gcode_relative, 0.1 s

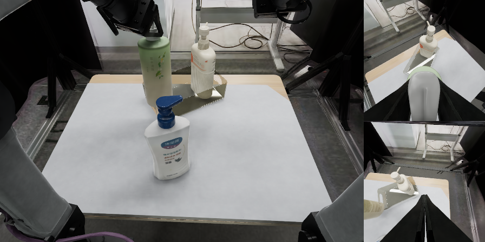R 463 -162 324, 75 11 -66, 14 -99 0, 0. L 419 96 300, 51 -42 -75, -57 -82 7, 35. Camera -77 -2 543, 66 5 -75, 4 -100 -3

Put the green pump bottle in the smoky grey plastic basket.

T2 G91 G1 X10.9 Y-13.4 Z0.8 A0.2 B0.0 C5.1 S0.0
